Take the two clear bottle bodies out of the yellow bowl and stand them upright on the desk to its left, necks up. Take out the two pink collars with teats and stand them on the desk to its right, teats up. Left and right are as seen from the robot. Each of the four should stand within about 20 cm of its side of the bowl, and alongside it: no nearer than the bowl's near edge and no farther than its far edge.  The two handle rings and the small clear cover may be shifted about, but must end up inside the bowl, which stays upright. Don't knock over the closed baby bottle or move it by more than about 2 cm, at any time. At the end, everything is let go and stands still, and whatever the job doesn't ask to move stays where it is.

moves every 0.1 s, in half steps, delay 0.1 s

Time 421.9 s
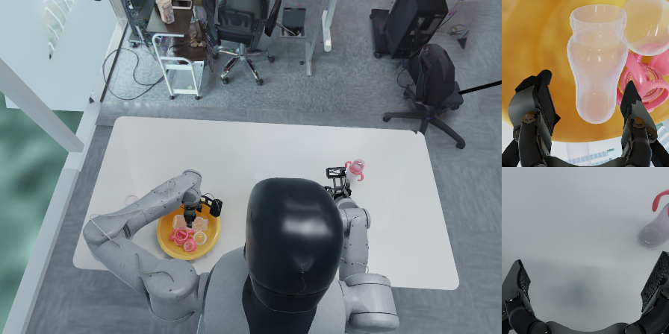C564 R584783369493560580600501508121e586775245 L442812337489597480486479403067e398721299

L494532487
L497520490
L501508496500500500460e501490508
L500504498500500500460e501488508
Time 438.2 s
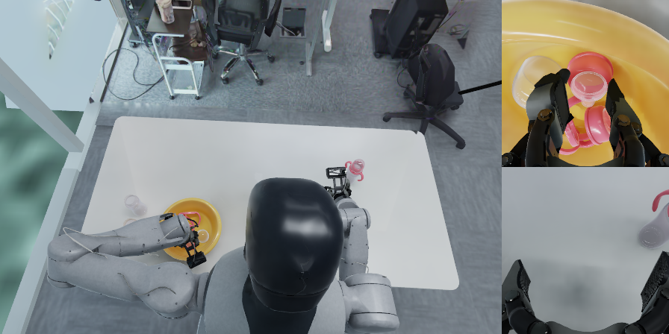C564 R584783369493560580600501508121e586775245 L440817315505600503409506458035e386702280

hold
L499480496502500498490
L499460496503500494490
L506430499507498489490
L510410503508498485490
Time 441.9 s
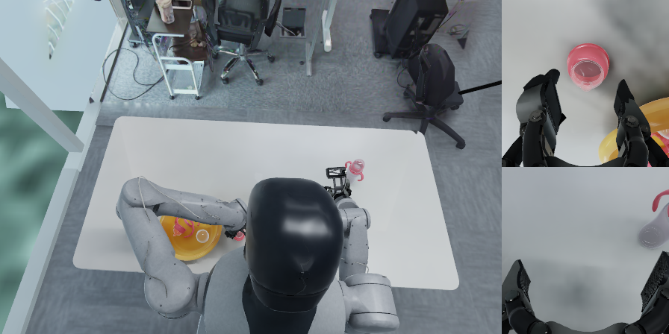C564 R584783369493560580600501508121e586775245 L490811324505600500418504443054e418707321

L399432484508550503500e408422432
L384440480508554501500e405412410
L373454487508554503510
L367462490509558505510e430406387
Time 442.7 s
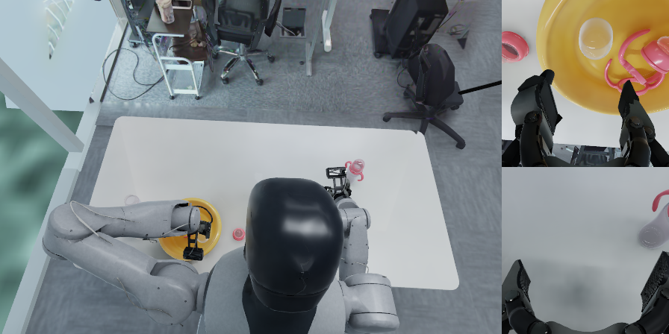C564 R584783369493560580600501508121e586775245 L451796323509599509402507519063e394679293

L362512523508560513500e531422492
L400508518506534511500
L457504510503516504500
L484502504e514486512
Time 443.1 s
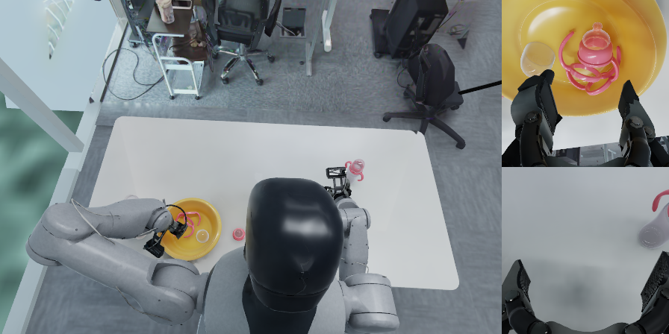C564 R584783369493560580600501508121e586775245 L428798327508599511416500555063e398666289

Le512490512
hold
hold
hold
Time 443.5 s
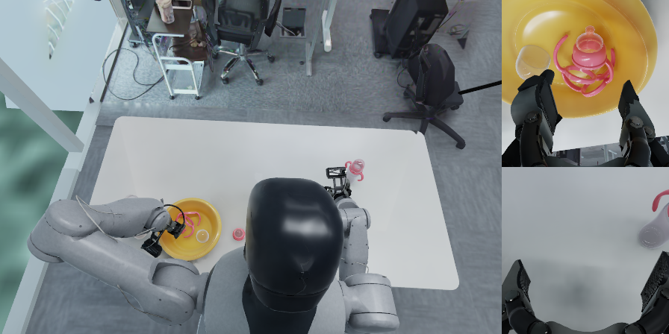C564 R584783369493560580600501508121e586775245 L427798328507599512416499555063e399666291

L502512502504502497500
L502526502506504497500
L500548502507504495500e514522544
L503562504509506493500e520530560
L497560494504506497500
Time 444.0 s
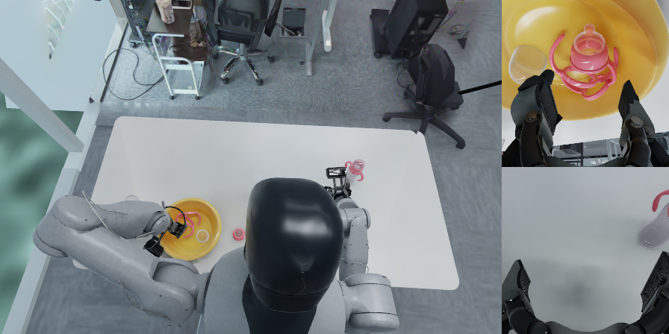C564 R584783369493560580600501508121e586775245 L428804329511598517418499557063e399669295

L501552494
L504544501e525528551
L504542501e539522559
L500530498
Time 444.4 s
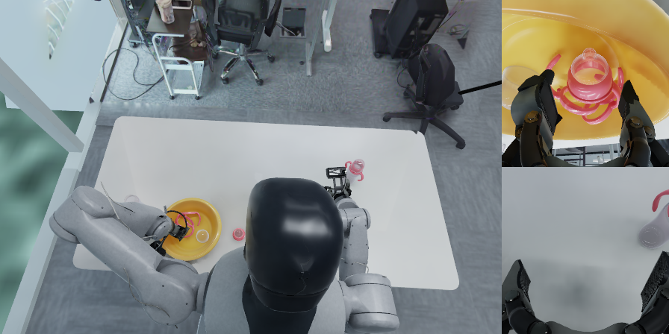C564 R584783369493560580600501508121e586775245 L428814330513597519419499558063e402676303

L499520496
L500508502502500500460e521502523
L500502502502500500460e521496519
L497502496498502500460
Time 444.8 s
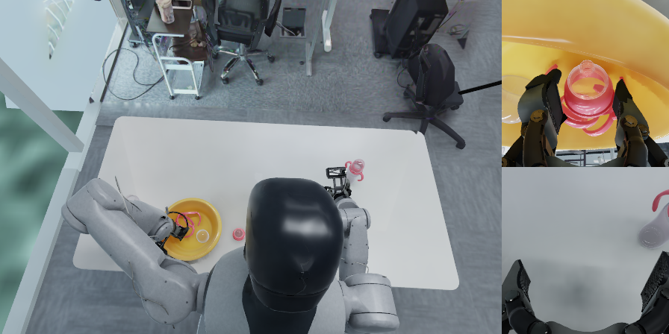C564 R584783369493560580600501508121e586775245 L429817330513597519419499559050e406678309

L497502494498500500460
L497502496500500500460
L497502496500500500460
L497502496
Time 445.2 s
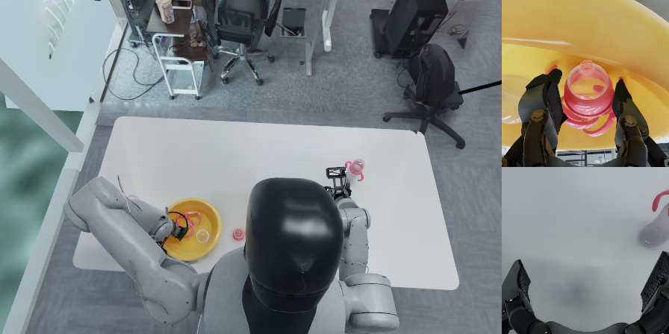C564 R584783369493560580600501508121e586775245 L429818330513597519419499559050e407678309

L497502496
L497502496
L499502496
L499502496
L497502496
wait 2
L495496491
L492490487
L488474484e532466514
L488460484e545452518
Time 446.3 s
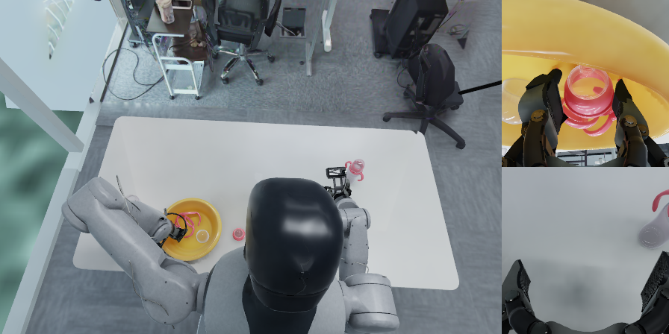C564 R584783369493560580600501508121e586775245 L427816328513597519419500559050e408675309

L488436488
L495416495
L499426506e557426492
L499446506e563446503
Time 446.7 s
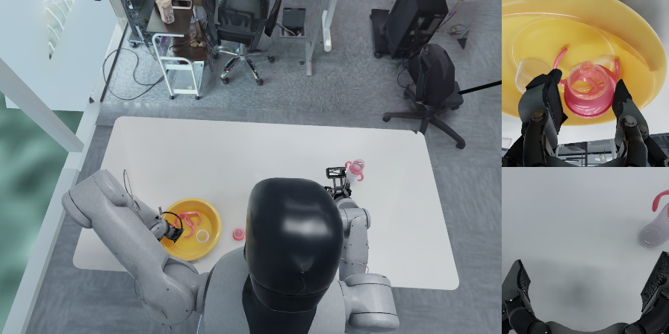C564 R584783369493560580600501508121e586775245 L426803326514597518419500559050e415663308

L496474501
L498490500
hold
hold
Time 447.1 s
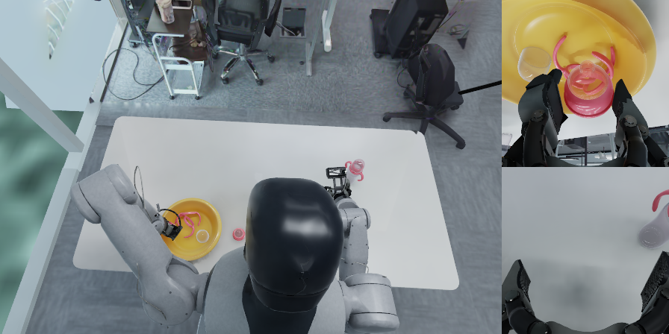C564 R584783369493560580600501508121e586775245 L426798326513597519419499559049e422657309

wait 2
L516498502490492499490
L531496506479482497490
L566486521471474494490
L588482526463464493490
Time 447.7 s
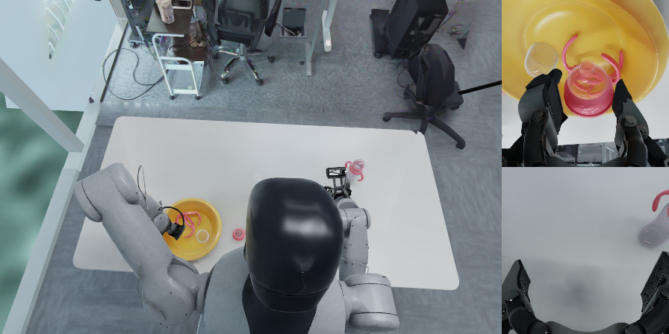C564 R584783369493560580600501508121e586775245 L430798325513599508413507549049e425657310

L607478531460464491490
L611478531458464492490e549512534
L613482531458462492490e544524538
L611486529458462492490
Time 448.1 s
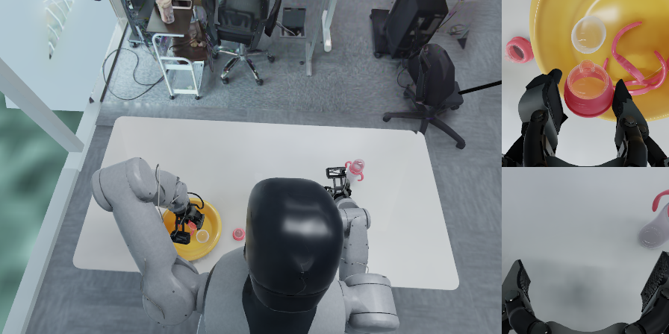C564 R584783369493560580600501508121e586775245 L451793330520596482404523516049e433658315

L606498524458462490490
L604508524458462490490
L600522520458462492490
L598530521458462492490
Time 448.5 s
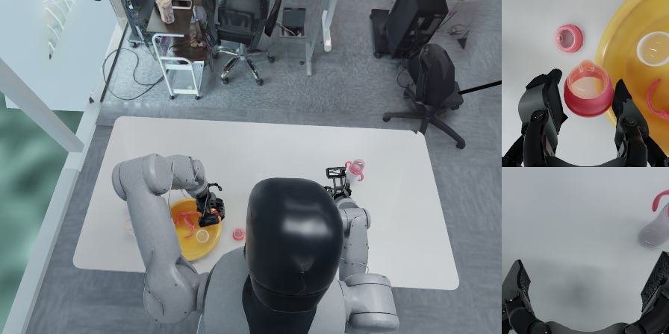C564 R584783369493560580600501508121e586775245 L471792334533587463406528483049e438667322

L593540517456460492490
L591548518456460490490
L589554516454460490490e515630522
L589556516454460492490e516634510
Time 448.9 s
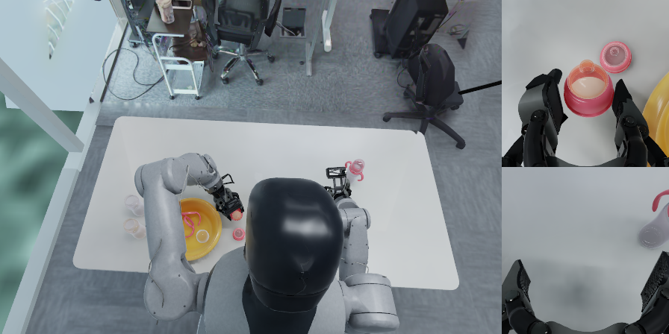C564 R584783369493560580600501508121e586775245 L492800339553568449420520444049e443690331

L587554514458462492490
L583554513462464491490
L551558507475476493490
L524560501489490495490
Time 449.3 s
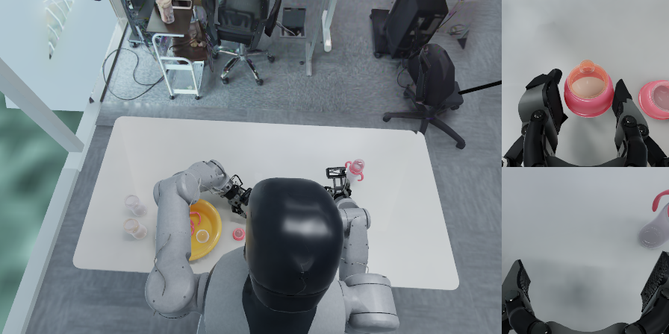C564 R584783369493560580600501508121e586775245 L509810342570549448438504421049e448714331

L508544501
L504528499
L500512500
L500504498e492508497
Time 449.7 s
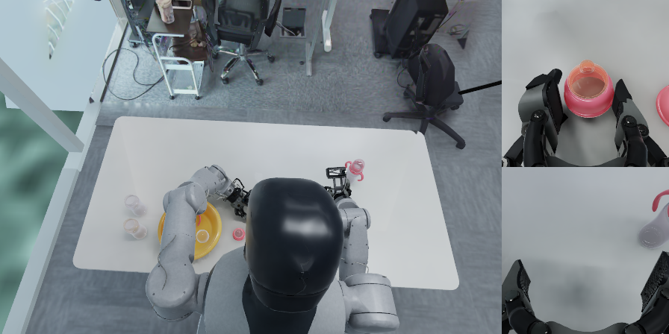C564 R584783369493560580600501508121e586775245 L511817342572547449441503419049e452726327

hold
hold
hold
hold
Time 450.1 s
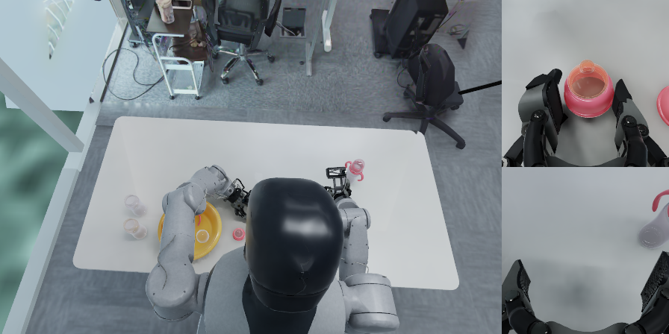C564 R584783369493560580600501508121e586775245 L511818342572547449441503419049e451727327

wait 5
L500500500500500500520
L500500500500500500520
L500500500500500500517
hold
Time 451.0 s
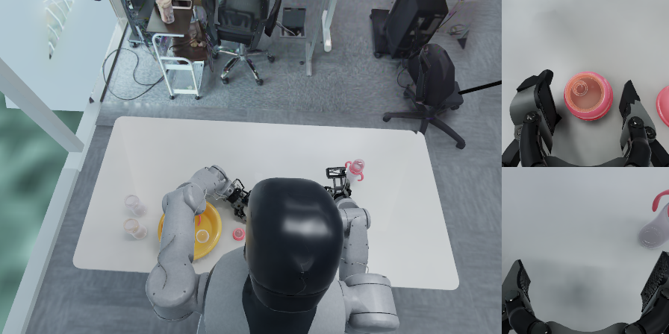C564 R584783369493560580600501508121e586775245 L511818342572547449441503419066e451727327

hold
hold
hold
L498484502501500504500
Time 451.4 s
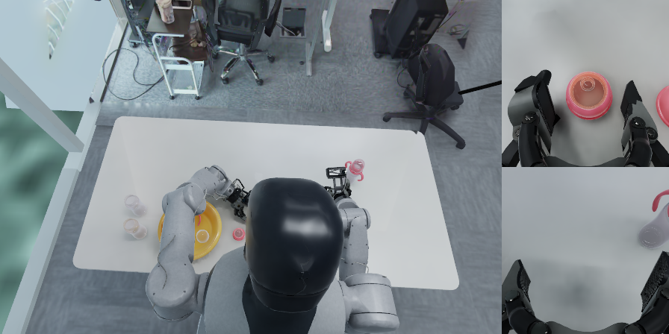C564 R584783369493560580600501508121e586775245 L511818342572547449441503419068e450726327

L496470503503500506500
L493436511509500509500
L490414514512500512500
L490400518512500512500
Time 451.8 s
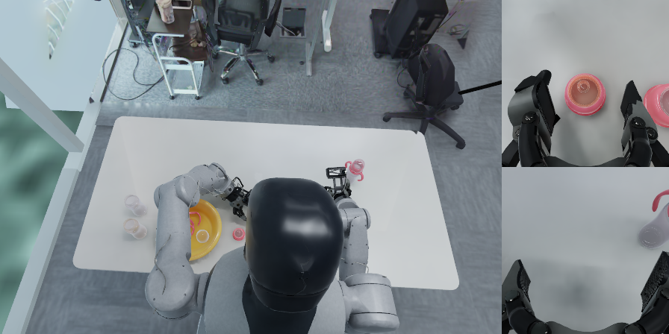C564 R584783369493560580600501508121e586775245 L509811342569553451441501419068e446714330

L490404514512500514500e455392498
L493426509510500511500e465422493
L499444508507500505500
L500474502
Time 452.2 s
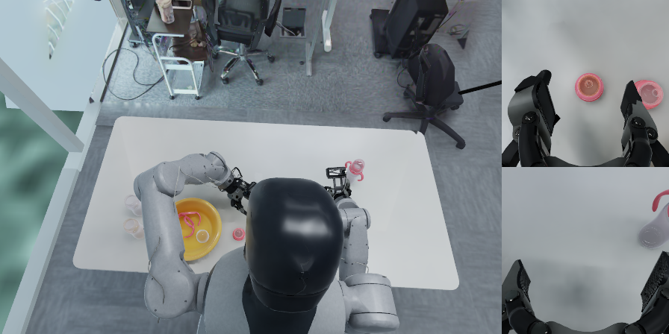C564 R584783369493560580600501508121e586775245 L507795344563563455441502419068e439695331

L500490502
hold
hold
hold
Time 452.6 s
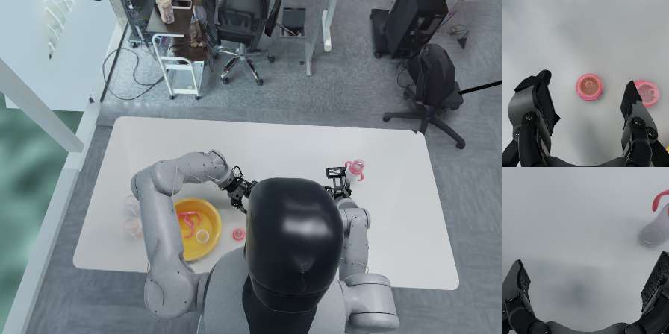C564 R584783369493560580600501508121e586775245 L507793345563564455441502419068e438693330

hold
hold
hold
hold
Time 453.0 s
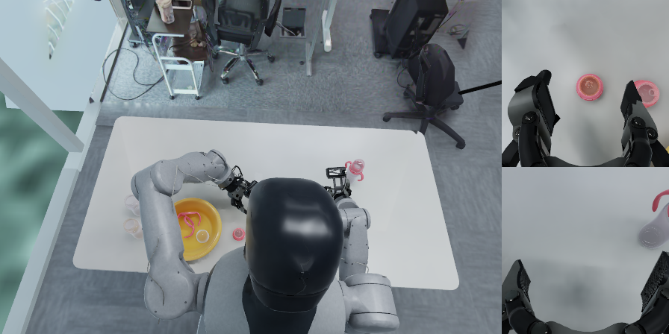C564 R584783369493560580600501508121e586775245 L507792345563564455441502419068e438692330

hold
hold
hold
hold
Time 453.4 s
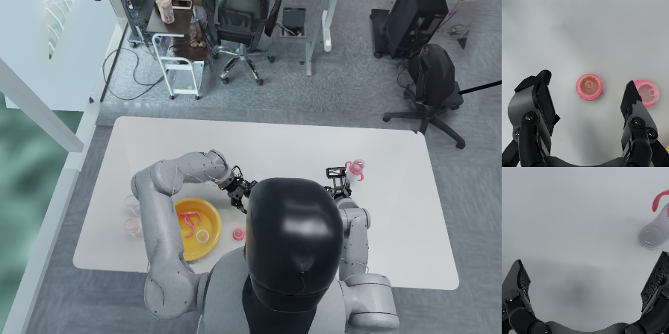C564 R584783369493560580600501508121e586775245 L507792345563564455441502419068e438692330

hold
hold
hold
hold
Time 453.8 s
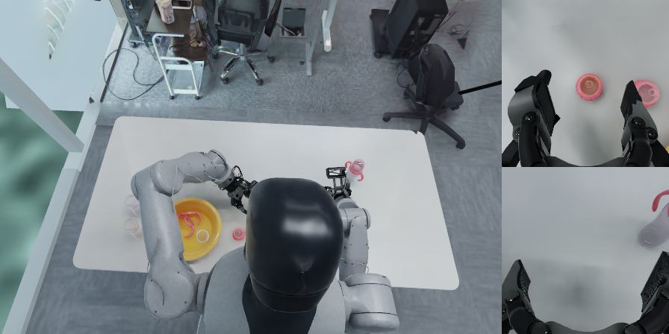C564 R584783369493560580600501508121e586775245 L507792345563564455441502419068e438692330

done
